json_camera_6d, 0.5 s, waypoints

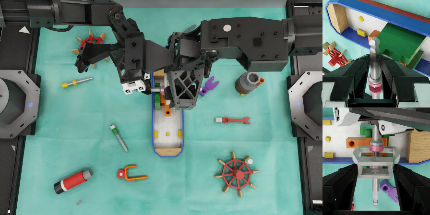R 23 -57 528, -24 20 95, -1 -98 20, 39. L -38 -50 579, 27 64 72, -1 -75 66, 11. Camera 687, -1 -19 -98
{"right": {"position": [0.023, -0.057, 0.528], "rotation": [-0.970, -0.036, -0.241, -0.014, -0.979, 0.204], "gripper": 0.039}, "left": {"position": [-0.038, -0.050, 0.579], "rotation": [-0.963, 0.185, 0.196, -0.010, -0.750, 0.662], "gripper": 0.011}}

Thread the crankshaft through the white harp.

{"right": {"position": [0.023, -0.052, 0.554], "rotation": [-0.971, -0.037, -0.236, -0.012, -0.979, 0.203], "gripper": 0.024}, "left": {"position": [-0.038, -0.047, 0.599], "rotation": [-0.968, 0.181, 0.174, -0.020, -0.746, 0.665], "gripper": 0.000}}
